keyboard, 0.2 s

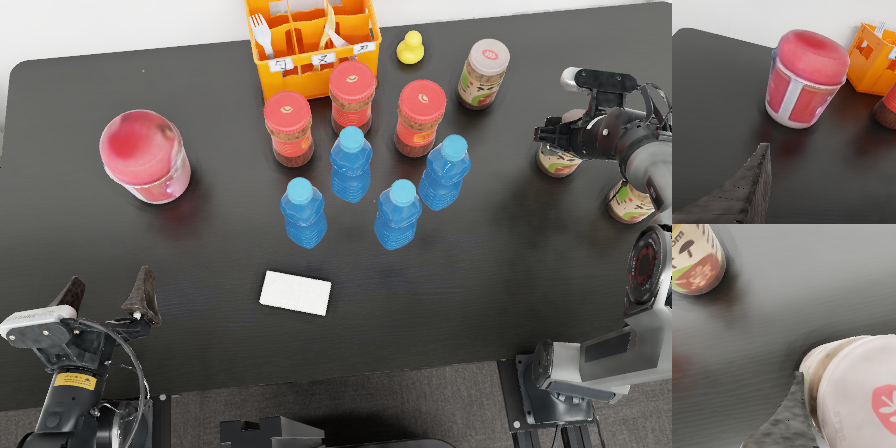R 346 819 426, 5 90 44, 99 0 -11, 66. L -304 753 189, 4 32 95, 96 -28 5, 100. Camera 895, -1 94 34, 100 1 0

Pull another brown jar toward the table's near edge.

R> r10 s4 z13
